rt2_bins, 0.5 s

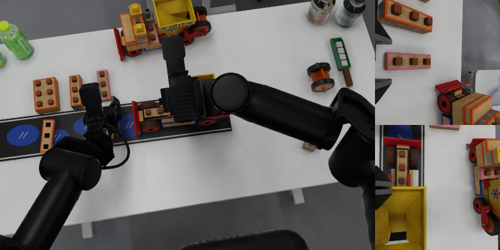R 503 16 182, 33 0 -94, -1 -100 -1, 4. L 580 216 50, 77 0 -64, 1 -100 1, 48. Camera 140 51 1113, 30 -5 -95, -16 -99 0

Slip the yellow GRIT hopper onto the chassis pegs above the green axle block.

0 129 127 128 127 127 128 255 128 128 128 128 128 128 142
